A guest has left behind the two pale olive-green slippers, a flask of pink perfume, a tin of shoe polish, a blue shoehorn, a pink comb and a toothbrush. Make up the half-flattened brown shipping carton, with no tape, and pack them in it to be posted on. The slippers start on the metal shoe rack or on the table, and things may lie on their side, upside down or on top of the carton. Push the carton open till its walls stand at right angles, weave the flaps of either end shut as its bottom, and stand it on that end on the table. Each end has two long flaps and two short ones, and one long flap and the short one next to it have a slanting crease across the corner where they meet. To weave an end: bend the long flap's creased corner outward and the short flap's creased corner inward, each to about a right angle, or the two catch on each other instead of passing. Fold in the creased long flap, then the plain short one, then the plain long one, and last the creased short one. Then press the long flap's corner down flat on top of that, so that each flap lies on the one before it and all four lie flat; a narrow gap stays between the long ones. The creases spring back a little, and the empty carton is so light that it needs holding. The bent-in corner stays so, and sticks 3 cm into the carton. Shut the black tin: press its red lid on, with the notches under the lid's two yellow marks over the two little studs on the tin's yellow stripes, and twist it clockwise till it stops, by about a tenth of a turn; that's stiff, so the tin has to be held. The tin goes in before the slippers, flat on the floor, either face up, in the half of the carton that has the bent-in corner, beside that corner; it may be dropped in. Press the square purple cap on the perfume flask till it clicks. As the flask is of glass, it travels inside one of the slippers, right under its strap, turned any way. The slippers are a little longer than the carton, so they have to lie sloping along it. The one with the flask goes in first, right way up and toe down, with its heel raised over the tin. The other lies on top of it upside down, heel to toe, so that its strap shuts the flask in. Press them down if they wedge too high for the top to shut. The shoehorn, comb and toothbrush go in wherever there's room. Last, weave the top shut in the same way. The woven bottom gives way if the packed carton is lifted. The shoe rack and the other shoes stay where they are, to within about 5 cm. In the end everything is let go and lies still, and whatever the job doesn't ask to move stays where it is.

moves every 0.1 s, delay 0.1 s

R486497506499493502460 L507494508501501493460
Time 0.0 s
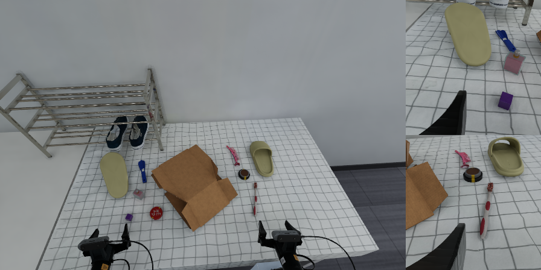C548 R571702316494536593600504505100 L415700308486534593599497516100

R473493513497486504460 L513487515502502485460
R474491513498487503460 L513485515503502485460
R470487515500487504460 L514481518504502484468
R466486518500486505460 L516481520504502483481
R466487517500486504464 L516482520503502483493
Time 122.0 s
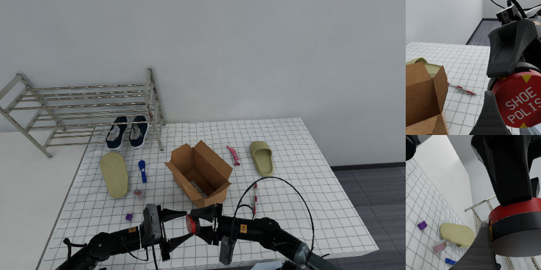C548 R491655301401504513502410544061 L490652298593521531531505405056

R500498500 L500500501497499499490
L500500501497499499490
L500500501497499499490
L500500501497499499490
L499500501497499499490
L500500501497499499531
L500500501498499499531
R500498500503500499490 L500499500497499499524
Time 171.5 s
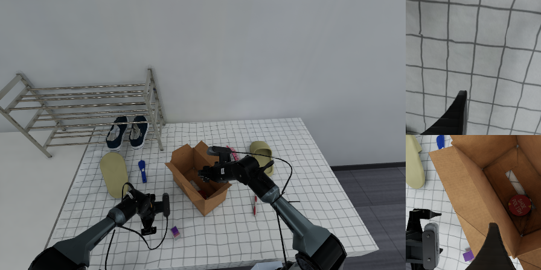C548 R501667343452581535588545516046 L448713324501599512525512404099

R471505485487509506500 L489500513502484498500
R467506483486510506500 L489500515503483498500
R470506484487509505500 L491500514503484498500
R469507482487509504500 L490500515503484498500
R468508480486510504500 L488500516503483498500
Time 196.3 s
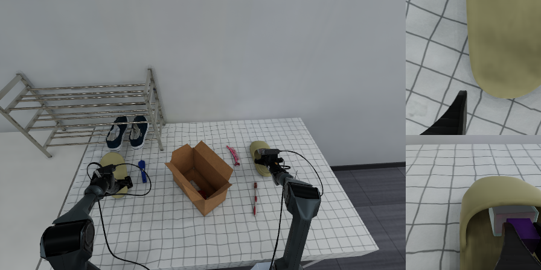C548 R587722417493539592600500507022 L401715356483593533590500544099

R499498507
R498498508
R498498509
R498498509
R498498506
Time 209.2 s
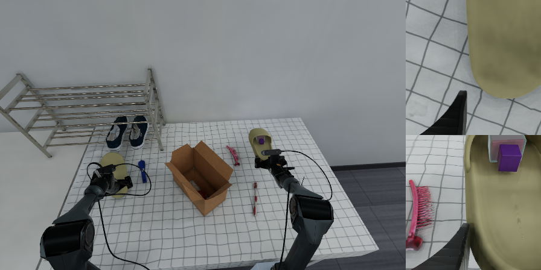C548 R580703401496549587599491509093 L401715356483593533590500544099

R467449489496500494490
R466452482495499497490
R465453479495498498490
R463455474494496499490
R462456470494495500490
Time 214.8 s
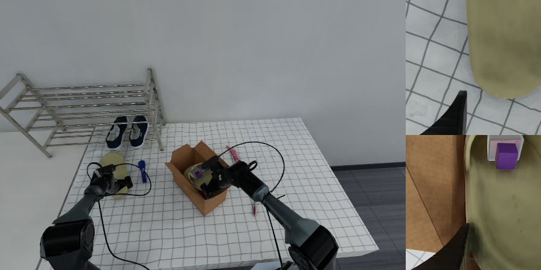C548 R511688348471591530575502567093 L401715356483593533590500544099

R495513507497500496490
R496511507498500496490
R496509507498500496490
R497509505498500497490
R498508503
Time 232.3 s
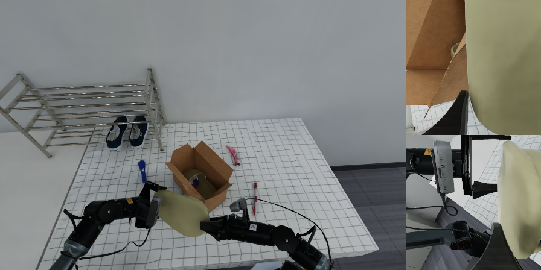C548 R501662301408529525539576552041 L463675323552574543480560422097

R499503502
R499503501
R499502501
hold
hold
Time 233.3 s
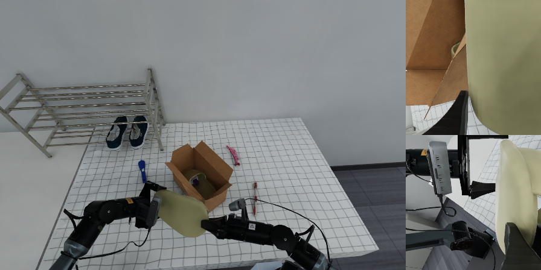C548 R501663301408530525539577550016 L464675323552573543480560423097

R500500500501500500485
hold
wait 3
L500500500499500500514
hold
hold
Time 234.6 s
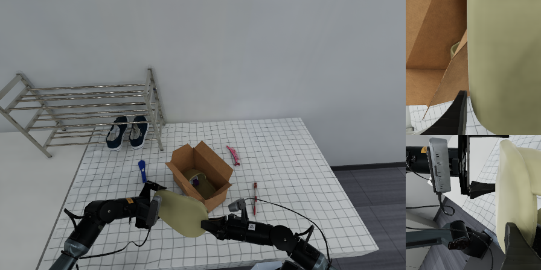C548 R501664301408530525539576552016 L464675323552574543480559422099

L489484491
L478470482
L481473483
L490484487
L498496494
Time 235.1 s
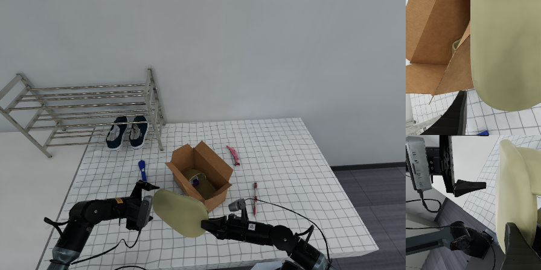C548 R501664301408530525539577551016 L458668319552574542480559421099

L499498498
L499498498
L499498498
L499499498
hold
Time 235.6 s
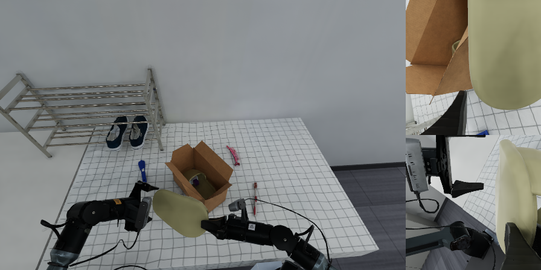C548 R501664301408530525539577551016 L458667319552574543480559422099

hold
hold
hold
R501487509497503502490 L498504506496495499460
R502475518492507504490 L496506511493490498460
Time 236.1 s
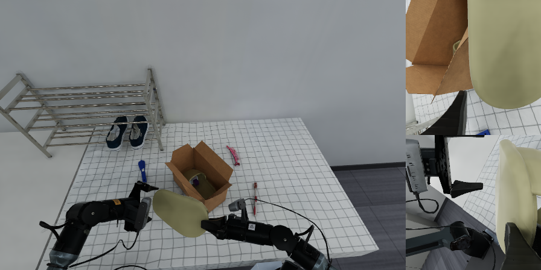C548 R501663301408530526539577550016 L458667319552574543480559422085

R502471519492508505490 L495507513492489498460
R504469522491510506490 L493507517491486498474
R505469525490510505490 L491509521490484498487
R505474522491509504490 L492507520492486499500
R508476524490510505490 L491508522492484498500
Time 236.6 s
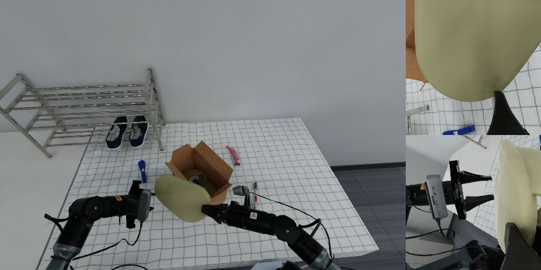C548 R501651311410528534539586533016 L456670323549577541496549413040

R510477528488512506490 L490509524491482498500
R513481532487513508490 L489511527489479498500
R514486534486514510490 L488512528489478498500
R515499534486514510490 L488513528490478498500
R515506534486514512490 L487513527490478498500
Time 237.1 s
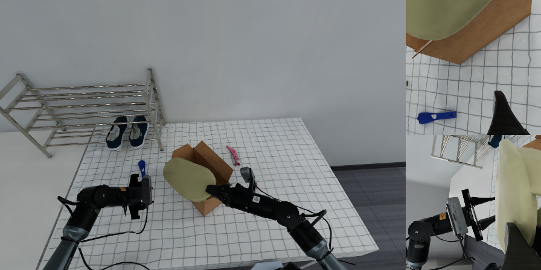C548 R506646323415527545534593509016 L453675331541582539521534408040

R517514533488514512490 L487513527491478498500
R519522534488515512490 L487513527491478498500
R515518525492511508490 L490509521494484499500
R518518524493512507490 L490509520495484499500
R522520525493513507490 L490510521495483499500
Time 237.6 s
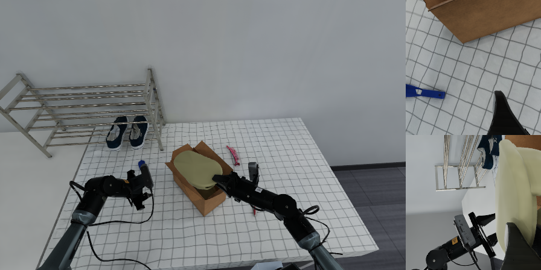C548 R511652335420524555521597489016 L449680338535586538544521413040

R519517520494511506490 L491509519496486500500
R512511513496507503490 L490511521495484500500
R505504505499503501490 L488512523494482499500
R502501502 L487515525494478499500
R502501502 L486516526494477499500
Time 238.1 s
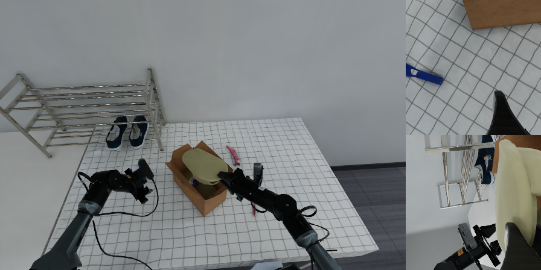C548 R515655340424523561515597482016 L445685344528589536564511424040

R502501501 L485517526494476499500
R502501501 L485517526494476499500
R501502501 L485518526495476500500
L485518526495477500500
L485519525496477500500
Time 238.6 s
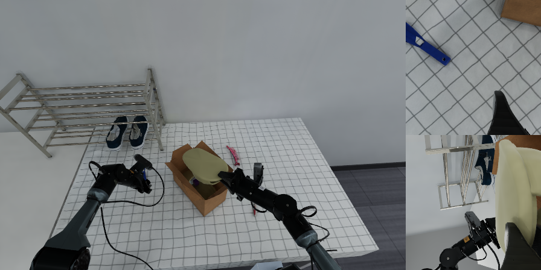C548 R515656340425523562515597482016 L440692352519593533585502447040

L485519525496477500500
L485518524497478500500
L486516521498480500500
L488513518499483501500
L492508514501490501500
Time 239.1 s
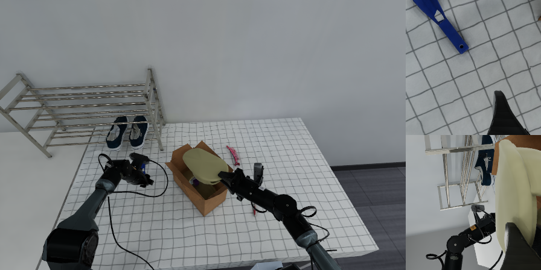C548 R515656340425523562515597482016 L435700358511595530596497474040

L493506513501492501500
L494506513501493501500
L494507513501492501500
L493507512501492501500
L493506512501492501500
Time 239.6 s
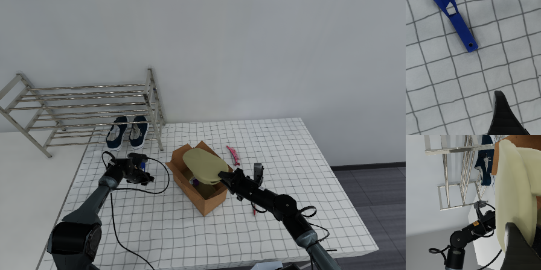C548 R515656340425523562515597482016 L433703361508595529599496484040

L493506512501493501500
L494505511502495502500
L495503509502497502500
L496501508502498502500
L497500507
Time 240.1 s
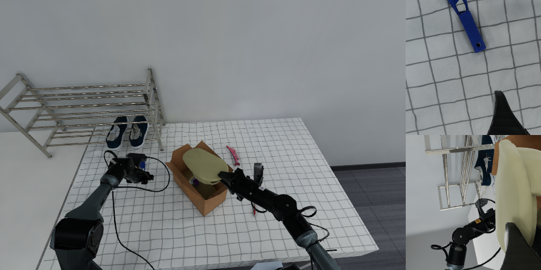C548 R515656340425523562515597482016 L432704362506596529600496491040

L498500507
L498500506
L498500505
L499500504
L500500502
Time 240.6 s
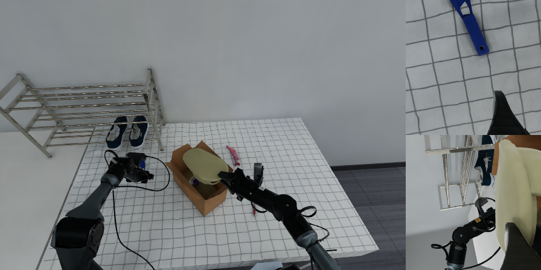C548 R515656340425523562515597482016 L431704363504595530600498492040

hold
hold
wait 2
R500502503494499496490
R500505506488497492490
R495506514484497488490
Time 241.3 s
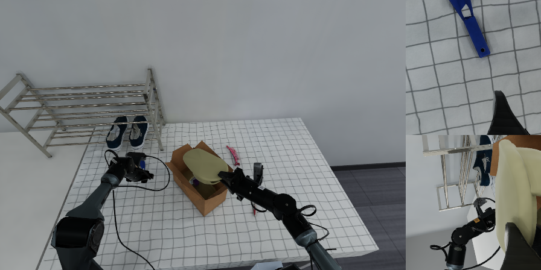C548 R515657341426529560518596477016 L431704364504595530600498492040

R489507518483497486490
R483507523483499486490
R481507525483500486490
R481509523485500487490
R484511521487501489490
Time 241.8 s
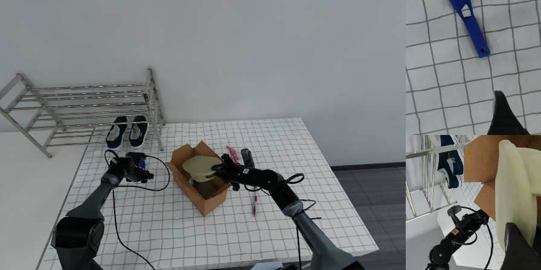C548 R508661350432556548537582456016 L431704364504595530600498492040

R487513517490501491490
R489513515492501493490
R494507509496501496490
R495506508498500497490
R495505508498500497490
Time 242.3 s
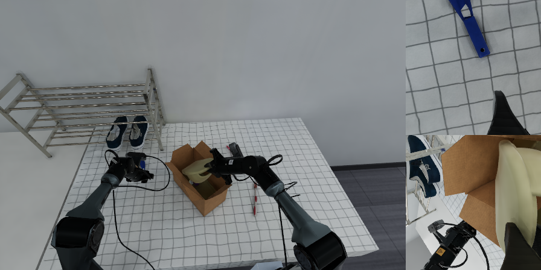C548 R504668355438567540544572447016 L431704364504595530600498492040

R494505508498500497490
R496502506
R497501505
R498500505500501498490
R497500505
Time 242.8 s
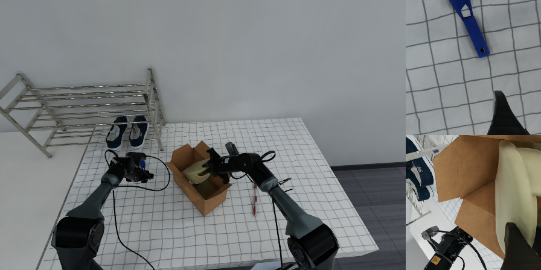C548 R502671358440570538546569445016 L431704364504595530600498492040

R497501506500500498490
R497501506499500498490
R497500505
R499499502
hold
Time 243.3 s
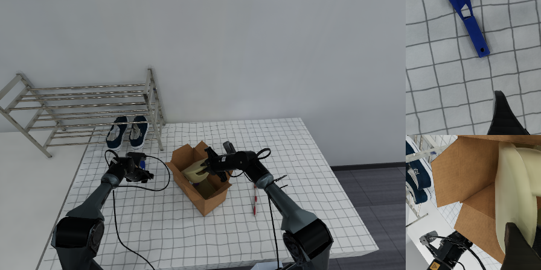C548 R501673360441572537547568444016 L431704364504595530600498492040

R501498500
R501498500
R501498500
R500498499
hold
hold
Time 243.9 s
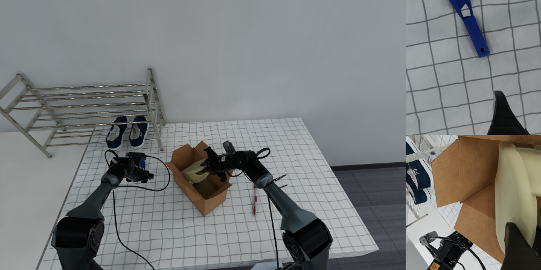C548 R500673360441572537547568444016 L431704364504595530600498492040

hold
R501499500500500500515
R501499500500500500515
R501499500500500500511
hold
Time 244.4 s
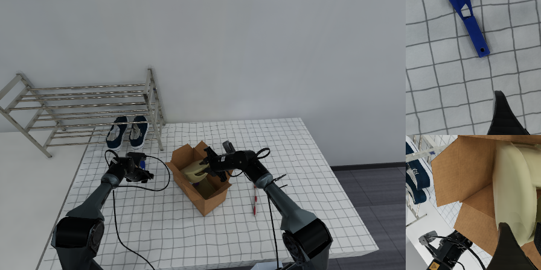C548 R500672359441572537548567444029 L431704364504595530600498492040

hold
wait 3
R504494498
R508487495
R511479493
R513474492
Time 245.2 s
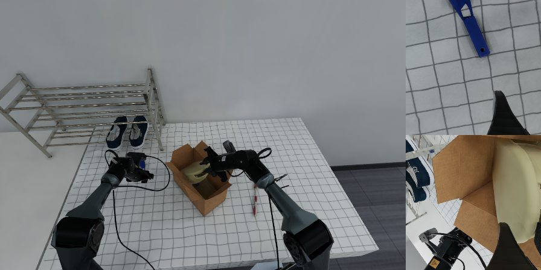C548 R501669358441572536548568444029 L431704364504595530600498492040

R513467493
R513463493
R510474495
R507488497
R505499499
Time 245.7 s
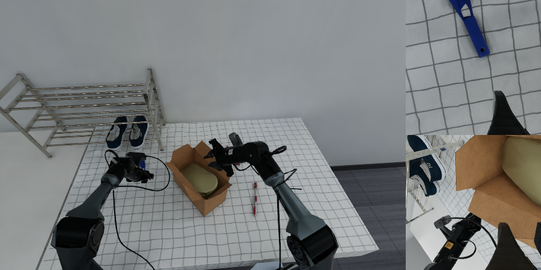C548 R505656356440571537548569445029 L431704364504595530600498492040

R504502501
R503502501
R503502501
R502502501
R502501501
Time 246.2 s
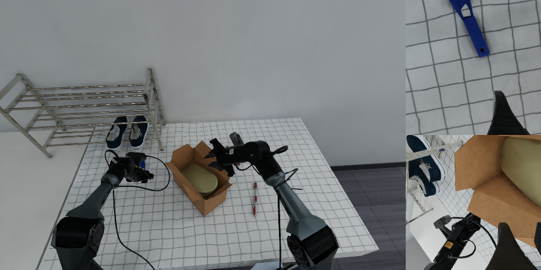C548 R505657356441572537548568444029 L431704364504595530600498492040

R501501500
hold
hold
hold
R499507500504495495471
R498513500507490490471
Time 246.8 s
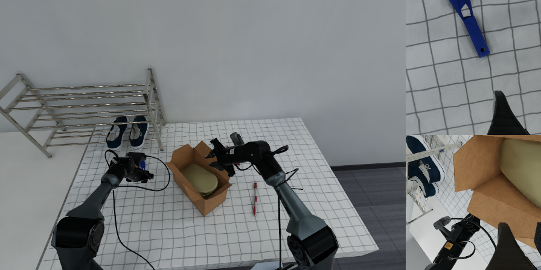C548 R506657356441572537548568444015 L431704364504595530600498492040

R498518499510485486485
R497521498510483484500
R496523498510482484500
R496523499510481484500
R496523499510481484500
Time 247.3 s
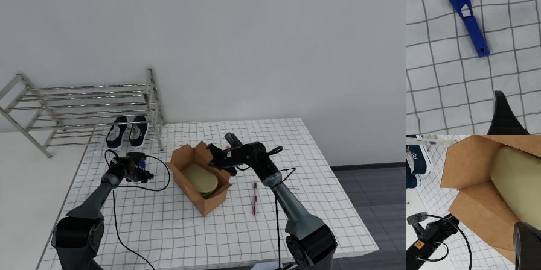C548 R507663355448578536570563467000 L431704364504595530600498492040

R496522499510481484500
R496522499510481485500
R496521499509481485500
R496521500509481485500
R496520499509480485500
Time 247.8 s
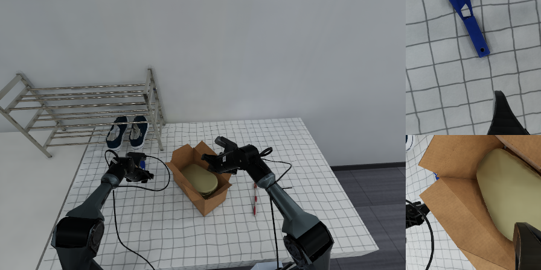C548 R507670355455583534587549495000 L431704364504595530600498492040

R497521499509480485500
R497520499509480485500
R497519499508480486500
R496519498508479486500
R497519498508479486500
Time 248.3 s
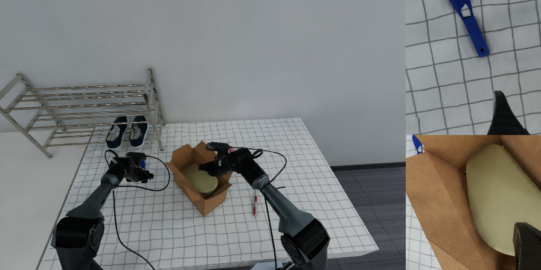C548 R507676354462587532592531524000 L431704364504595530600498492040

R497519498508479486500
R497514499506485490500
R496513499505487491500
R496512499504487491500
R496513499504486491500
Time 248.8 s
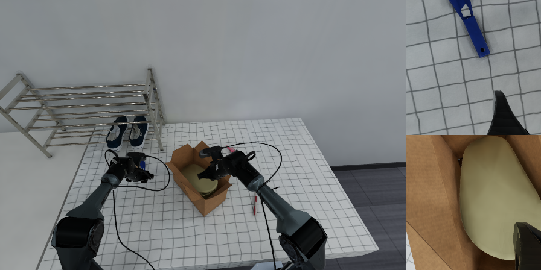C548 R508680354468589532588515545000 L431704364504595530600498492040

R497513499504485490500
R498513498505485490500
R498513497504486491500
R497511498503490494500
R497507499502494497500
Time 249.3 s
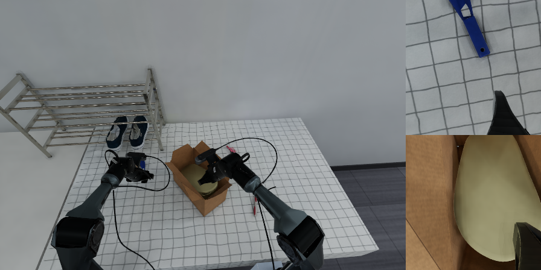C548 R508684353473591532580503560000 L431704364504595530600498492040

R496506500501497498500
R496505499
R496505499
R496504499
R497504500
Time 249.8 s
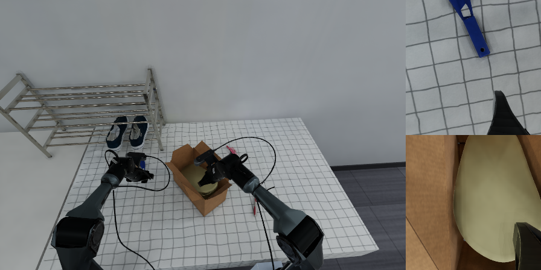C548 R508684353473591532579501562000 L431704364504595530600498492040

R498503500
hold
hold
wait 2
R501503500
R500506500
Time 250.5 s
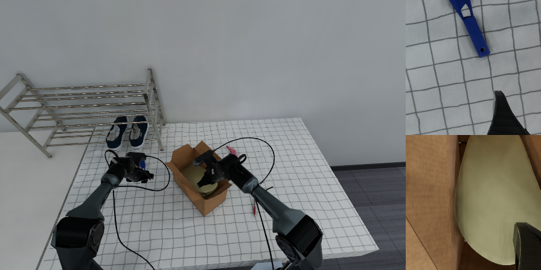C548 R507685353473591532578501562000 L431704364504595530600498492040

R500508500
R500507500
R500507500
R500507501
R500507501
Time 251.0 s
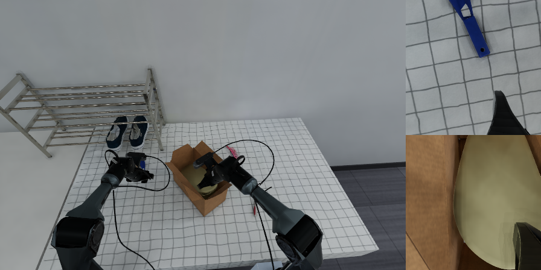C548 R507689353474591532578501562000 L431704364504595530600498492040

R500506501
R500507500
R500508500
R500508500
R500507500
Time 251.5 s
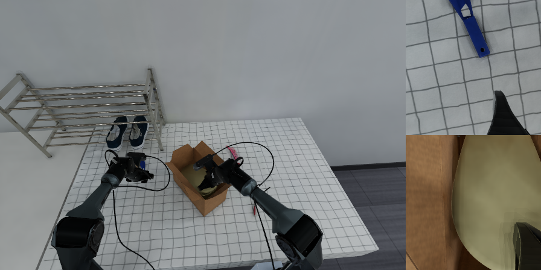C548 R508692353474591532578501562000 L431704364504595530600498492040

R500508501
R500507501
R500507500
R500508500
R500508500
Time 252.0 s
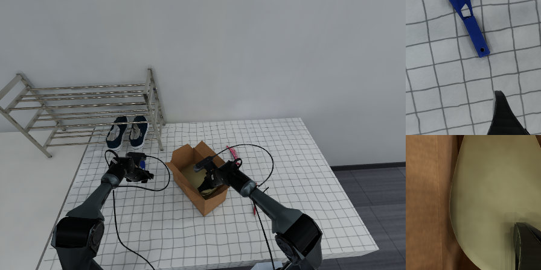C548 R507695353473590533578501562000 L431704364504595530600498492040

R501510499
R502512497
R503514497
R503513496497500499500
R504512495496500498500
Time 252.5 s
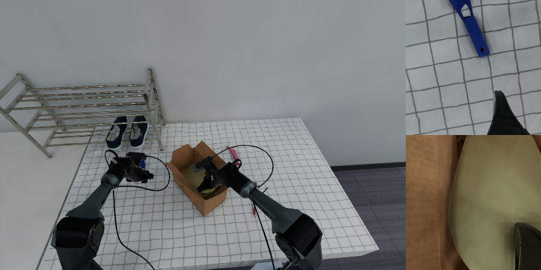C548 R506695355471589535578501562000 L431704364504595530600498492040

R505511494496500498500
R504511493496500498500
R504511493496500498500
R504511493495501498500
R505510493495501497500
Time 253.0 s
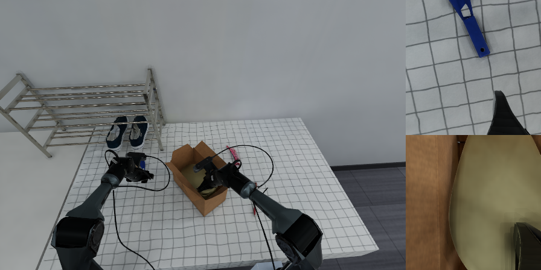C548 R506695355470589536578500563000 L431704364504595530600498492040

R505510493496500497500
R504509494496500498500
R505511493496501498500
R506514492496501498500
R506516491496500498500
R507518490496500497500
R508519489495500497500
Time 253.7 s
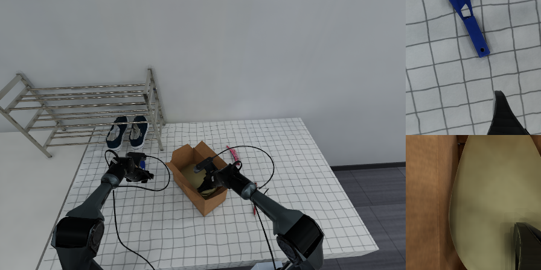C548 R506696355469587538578500563000 L431704364504595530600498492040

R509521488495500497500
R509520488494500496500
R508519488493500495500
R508519489493501495500
R508519489492501495500
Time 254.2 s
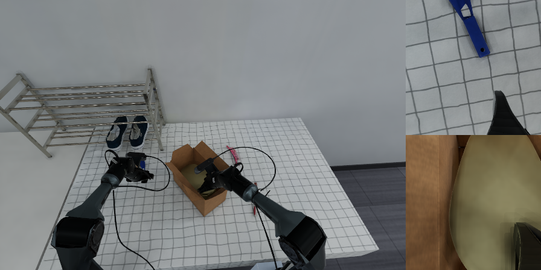C548 R506696355468586539578500563000 L431704364504595530600498492040

R509519489492501495500
R509519489492501495500
R508520488492500495500
R508519488492500495500
R510522487492501494500
R511525486491501494500
R511525485490501493500
R512527484489501493500
R513530483488501492500
R513530482488501492500
R514533481487501491500
R515535479486501490500
R515536479486501490500
R517538478485501490500
R518540477484501489500
R518541476484501489500
R518541476484501489500
R518541476484501489500
R518540476484501489500
R518540476484501489500
R518540476484501489500
R517540476484501489500
R517540476484501489500
R518540476484501489500
R518539477484509490500
R518538478484517491500
R519537479484523491500
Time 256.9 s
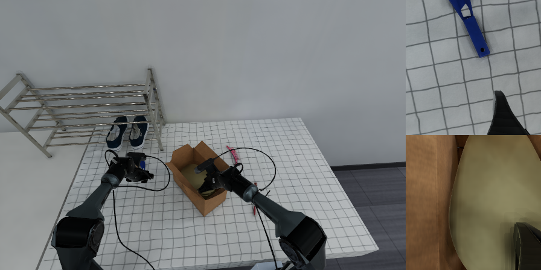C548 R506696355469586540582503558000 L431704364504595530600498492040

R519536480485525491500
R519535481486525491500
R519533481486526492500
R519532482486527492500
R519531483486528492500
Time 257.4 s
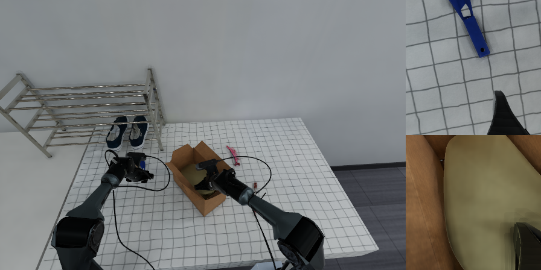C548 R507697354478586545595508530000 L431704364504595530600498492040

R518527485487528492500
R513516490492527495500
R511515491493527496500
R511514491494528497500
R511512492494529497500
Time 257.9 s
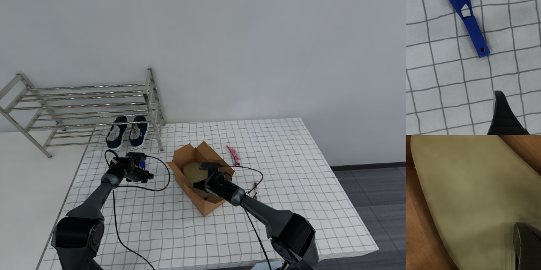C548 R509700352494590544600508497000 L431704364504595530600498492040

R511511492494529497500
R511510493495529497500
R510509493495528497500
R509508493496528498500
R509507493496528498500
